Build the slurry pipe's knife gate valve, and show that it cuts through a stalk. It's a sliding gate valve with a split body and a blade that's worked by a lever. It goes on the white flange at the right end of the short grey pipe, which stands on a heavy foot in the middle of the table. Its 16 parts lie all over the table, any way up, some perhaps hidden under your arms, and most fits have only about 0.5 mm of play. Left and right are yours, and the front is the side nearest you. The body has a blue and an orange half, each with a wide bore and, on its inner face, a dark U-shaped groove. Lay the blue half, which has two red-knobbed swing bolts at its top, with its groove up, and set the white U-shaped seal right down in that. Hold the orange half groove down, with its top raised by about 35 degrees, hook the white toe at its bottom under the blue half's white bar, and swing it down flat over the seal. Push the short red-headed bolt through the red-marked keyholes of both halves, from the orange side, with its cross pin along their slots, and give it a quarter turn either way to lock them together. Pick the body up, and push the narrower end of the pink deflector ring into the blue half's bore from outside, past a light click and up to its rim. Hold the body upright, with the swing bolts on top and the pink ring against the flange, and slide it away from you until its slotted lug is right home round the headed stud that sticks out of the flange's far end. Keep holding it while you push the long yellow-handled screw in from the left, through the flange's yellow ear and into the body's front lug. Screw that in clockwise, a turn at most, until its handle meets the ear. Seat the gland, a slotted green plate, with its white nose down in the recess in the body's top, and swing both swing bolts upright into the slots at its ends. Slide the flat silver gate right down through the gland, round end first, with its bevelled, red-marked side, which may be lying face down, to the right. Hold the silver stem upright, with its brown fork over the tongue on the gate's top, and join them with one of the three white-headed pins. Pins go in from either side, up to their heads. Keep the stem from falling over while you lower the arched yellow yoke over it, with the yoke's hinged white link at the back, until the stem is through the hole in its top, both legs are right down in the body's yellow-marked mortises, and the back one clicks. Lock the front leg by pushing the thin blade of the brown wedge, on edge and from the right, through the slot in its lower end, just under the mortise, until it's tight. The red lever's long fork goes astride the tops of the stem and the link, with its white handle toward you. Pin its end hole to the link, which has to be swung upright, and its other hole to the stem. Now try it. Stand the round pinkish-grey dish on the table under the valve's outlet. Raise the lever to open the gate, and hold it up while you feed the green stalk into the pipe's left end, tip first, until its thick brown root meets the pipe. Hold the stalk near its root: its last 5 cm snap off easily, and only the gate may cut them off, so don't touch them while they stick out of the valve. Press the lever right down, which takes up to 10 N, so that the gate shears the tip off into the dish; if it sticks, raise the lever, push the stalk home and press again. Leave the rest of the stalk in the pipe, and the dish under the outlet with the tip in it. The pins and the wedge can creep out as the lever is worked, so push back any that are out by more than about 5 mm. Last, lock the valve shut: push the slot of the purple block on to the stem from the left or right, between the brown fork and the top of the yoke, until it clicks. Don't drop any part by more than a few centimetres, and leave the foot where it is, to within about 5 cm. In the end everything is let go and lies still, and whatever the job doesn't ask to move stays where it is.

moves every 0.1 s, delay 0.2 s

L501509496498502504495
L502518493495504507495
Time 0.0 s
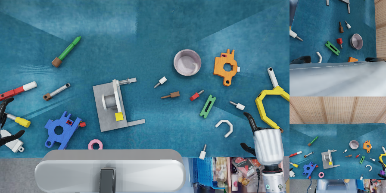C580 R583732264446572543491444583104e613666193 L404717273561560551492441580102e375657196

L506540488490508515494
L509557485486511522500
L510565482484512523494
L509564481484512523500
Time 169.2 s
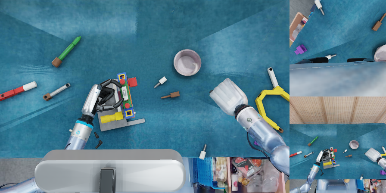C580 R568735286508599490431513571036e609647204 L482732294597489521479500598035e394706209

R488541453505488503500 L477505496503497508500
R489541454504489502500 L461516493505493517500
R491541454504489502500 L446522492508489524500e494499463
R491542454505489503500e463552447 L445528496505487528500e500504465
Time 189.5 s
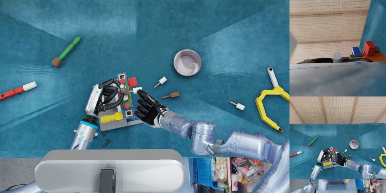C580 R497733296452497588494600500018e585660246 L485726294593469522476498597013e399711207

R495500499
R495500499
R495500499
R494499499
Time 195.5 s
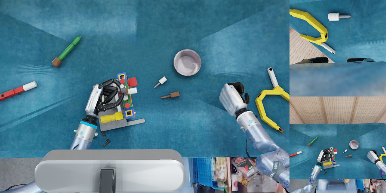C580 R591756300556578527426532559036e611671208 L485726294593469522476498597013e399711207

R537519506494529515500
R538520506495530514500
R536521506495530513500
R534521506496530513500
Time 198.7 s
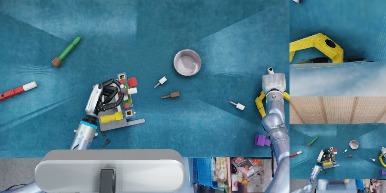C580 R627785305507597477505523597026e597685230 L485726294593469522476498597013e399711207

R501498501501500500490
R501498501500500500490
R501498501500500500490
R502499501
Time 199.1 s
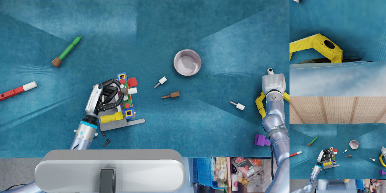C580 R627785304506597477504523597016e597686230 L485726294593469522476498597013e399711207

R502499500
hold
hold
hold
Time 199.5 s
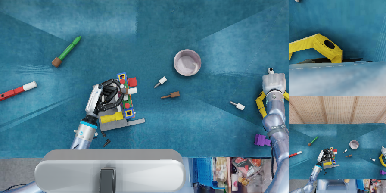C580 R628785305506597477504523597016e597686230 L485726294593469522476498597013e399711207

hold
R501494500
R500489500
R500485502
R499486501
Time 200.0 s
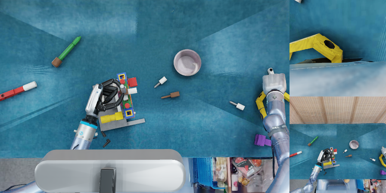C580 R628784304506597477505523597016e597684230 L485726294593469522476498597013e399711207

R493486500502499500490
R487486500503499501490
R467474500507498504490
R453460501512497506490
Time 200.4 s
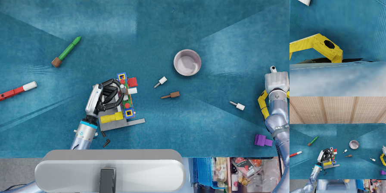C580 R626778304506597479504521598016e600677229 L485726294593469522476498597013e399711207

R444455501515496508490
R442457501515496509490
R440459503516496511490
R439460504517496513490
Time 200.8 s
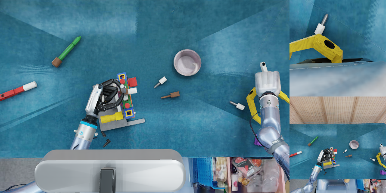C580 R608764304498600495499505600016e606670222 L485726294593469522476498597013e399711207

R439463503517495515490e505505484
R437465504516493517490e503511486
R437466503515490517490
R438466502514489519490
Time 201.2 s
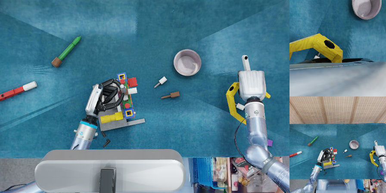C580 R584748305478596517494481598016e609671214 L485726294593469522476498597013e399711207

R438465501513486518490
R438465501512485518490
R439465500510483518490
R440465500508482518490e496509506
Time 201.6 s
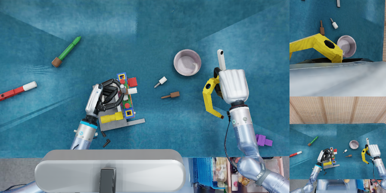C580 R559734306450582528486460591016e609677208 L485726294593469522476498597013e399711207

R443468500506482516490e495503517
R441469499505481515490
R438473498502480516490
R437474499500480517490
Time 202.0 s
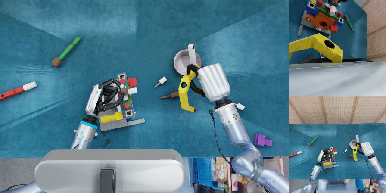C580 R534719305423561519477446581016e607681211 L485726294593469522476498597013e399711207

R435478499497480517490
R434481498494479517490
R442486498493482514490
R450490500494485512490
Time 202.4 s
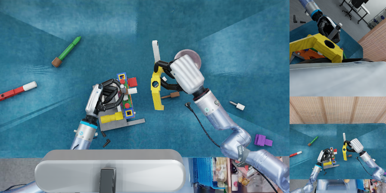C580 R507709304408538492470442576016e601682225 L485726294593469522476498597013e399711207

R466495500495490508490
R478498500498494504490
R491499501499497502490
R496499500
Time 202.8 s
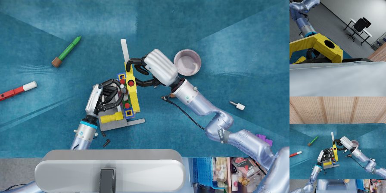C580 R490705303407522472464444575016e591682238 L485726294593469522476498597013e399711207

hold
hold
hold
hold
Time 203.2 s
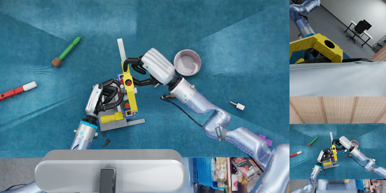C580 R488705303407521470463444574016e589682239 L485726294593469522476498597013e399711207

R497500499
R494501499
R492501498
R492500497
R492500497
R492500498
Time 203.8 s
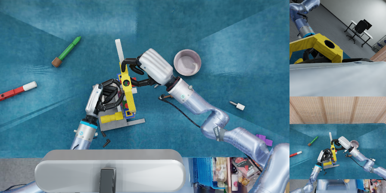C580 R487705303407522470463444574016e588683240 L485726294593469522476498597013e399711207

R493501498
R495501498
R496502499
R496502499
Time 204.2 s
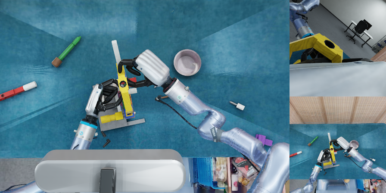C580 R484706302407521470463444574016e587685240 L485726294593469522476498597013e399711207

R497501499
hold
hold
hold
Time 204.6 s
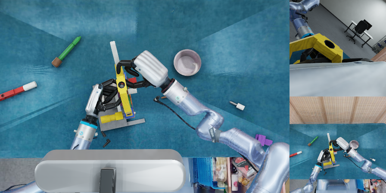C580 R483707302407521470463444574016e587686240 L485726294593469522476498597013e399711207

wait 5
R500501501499501500490
R501502501
R500503500
R500504500
R501506500
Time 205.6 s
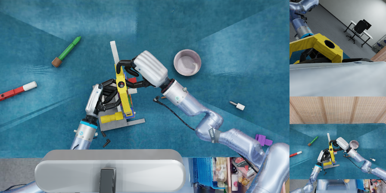C580 R483707302407521470464444575016e587686240 L485726294593469522476498597013e399711207

R501506500
R500506500
R500506501
R501506501
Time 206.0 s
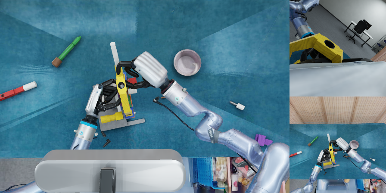C580 R483708302407521470464444575016e586687240 L485726294593469522476498597013e399711207

R501508500
R500507500
R500507500
R500505500
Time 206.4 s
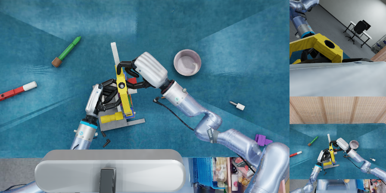C580 R483710302407520470464444575016e586688240 L485726294593469522476498597013e399711207

R500505500
R500504500
R500503500
R500503500
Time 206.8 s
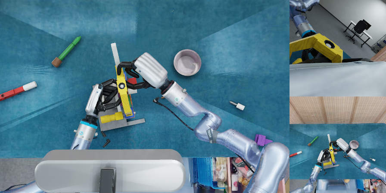C580 R483711302407520471464444575016e585689240 L485726294593469522476498597013e399711207

R500503500
R500503500
R500502500
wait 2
L500500500499500500530
L500500500499500500530
L500500500500500500519
L500500500500500500506
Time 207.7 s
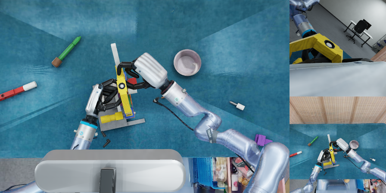C580 R483711302407521470464444575016e585689240 L485726294593469522476499597022e399711207

hold
hold
hold
L492502498
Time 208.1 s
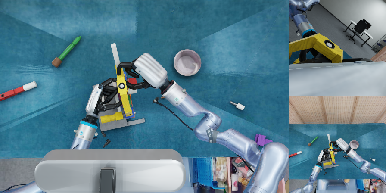C580 R483711302407521470464444575016e585689240 L485726294593469522476499597032e399711207

L484505497
L479508495
L480509494
L488506496
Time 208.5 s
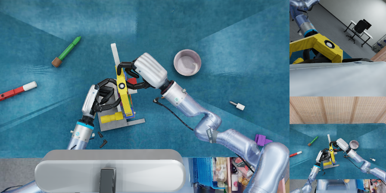C580 R483712302407521470464444575016e585689240 L481726294592468523476499597032e397709206

L496503499
hold
hold
hold
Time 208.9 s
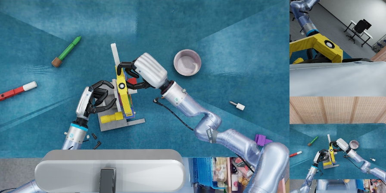C580 R483712302407521470464444575016e585689240 L477728293592469522476499597032e395707205

R500501500500500501490
R500504500
R500507500
R500508500
R500508500
R500508500
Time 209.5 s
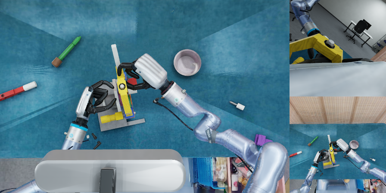C580 R483714302407520470464444575016e584690240 L477728293592469522476499597032e395707205

R500508500
R500505500
R500504501
R500505500
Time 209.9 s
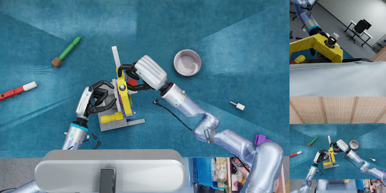C580 R483717302407520470464444575016e583692240 L477728293593469522476499597032e395707205

R500504500
R500503501
R500503501
R500503500
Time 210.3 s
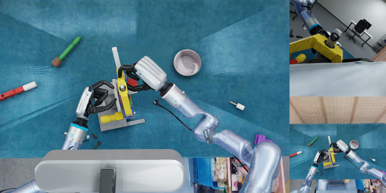C580 R483719302407520470464444575016e582693240 L477728293593469522476499597032e395707205

R500504500
R500503500
R500503500
R500503500
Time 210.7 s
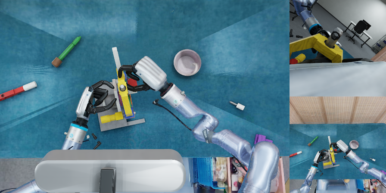C580 R483719302406519470465444575016e582693240 L477728293593469522476499597032e395707205

R500503500
R500503500
R500503500
R500503500
R500503500
R500503500
R500503500
R500502500
R501500499
R501501499500500499517
R501501500500500500517
R500501500500500500512
hold
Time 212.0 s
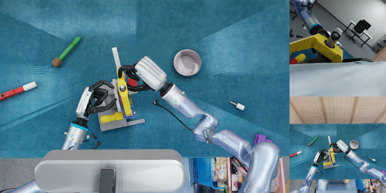C580 R483719302407520470464444575019e582693240 L477728293593469522476499597033e395707205

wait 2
R501498501500500500508
R503497503500500500508
R507496504500500501506
R510496504
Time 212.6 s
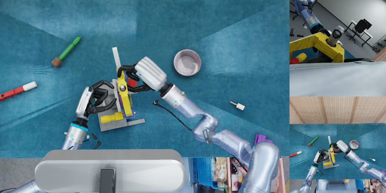C580 R484720302407520470464444575025e582693240 L477728293593469522476499597033e395707205

R514497504
R516497505
R517497505
R517497505
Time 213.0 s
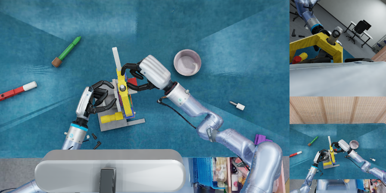C580 R487719303407519470464444575027e583691240 L477728293593469522476499597033e395707205

R511498504
R505499502
hold
hold
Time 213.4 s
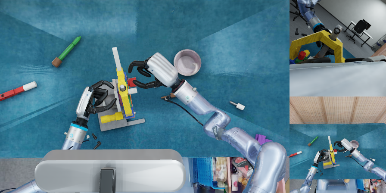C580 R492718305407520470465444575027e585689239 L477728293593469522476499597033e394707205

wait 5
R508505501499502496500 L493499500500503503500
R515509502498503493500 L485497500499506507500
R530524503494507488506 L466494504499512517500
R540537503491510483506 L452493507499517523500
R544546501488511482507 L445498514498516530500
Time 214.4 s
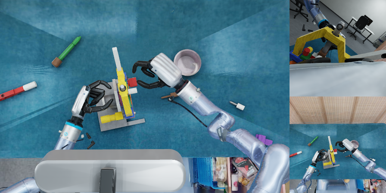C580 R497721305407526473463448577028e589687238 L473728292596476516483499599033e389699207

R540546499487511484505 L449506516497515533500
R539546498487511484506 L450513520493510532505e500432524
R540545498487509484505 L449521521492507534505e510443525
R539544498489507485505 L446527519490502533505
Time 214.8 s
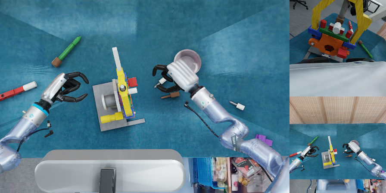C580 R514739306413546482466470589033e597683231 L452728298599514496504504600033e379667216

R539546499491506485500 L444530518490500532500
R536550498492506487500 L443533513489497529500
R533552497493506489500e494513501 L443533510491496529500
R526548496495505492500e492515502 L444534506491493527500
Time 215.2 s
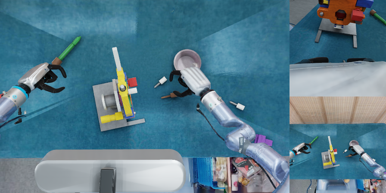C580 R530758305423562483470490595036e599684228 L430740305584554489500521598035e384651226

R521542497496505494500 L445536504491491525500e499524506
R513528498498503496500 L443538502492491527500
R509518499499502498500 L444537501493491528500
R504508500 L447537502493491529500
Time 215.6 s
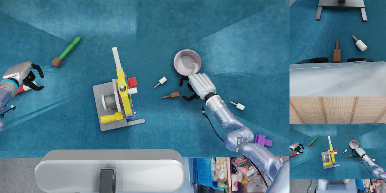C580 R540776304429568483476499597036e597689227 L406754307558580487480529593035e387655231

R501504500 L448538501492491529500
L459534500492492525500
L468528500492493520500e531540520
L481518500495496513500e522530512
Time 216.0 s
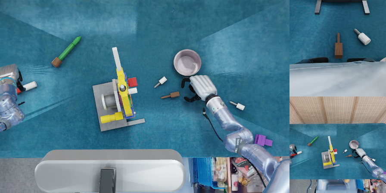C580 R541779303430569484478500597036e596691227 L383768308524596484456526586035e394667239

L491513499497497506500
L497506500498499503500
L501503500
L503502499
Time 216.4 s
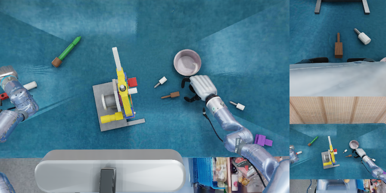C580 R541779303430569484478500597036e595691227 L374775308509597478447523581035e402678245

L502501499
L502502499
L502501499
L501501499
hold
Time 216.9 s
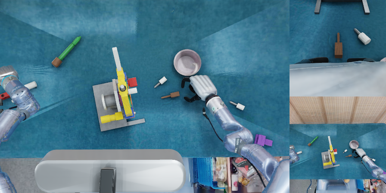C580 R541779304430569484478500597036e595691227 L375775308508597478446523581035e403678245

hold
hold
R496503500
R491507499
R489508499
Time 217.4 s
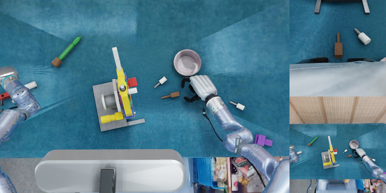C580 R541779303430569484478500597036e595692227 L375775308508597478446523581035e403678245

R491507499
R494506500
R496503500
R497502500
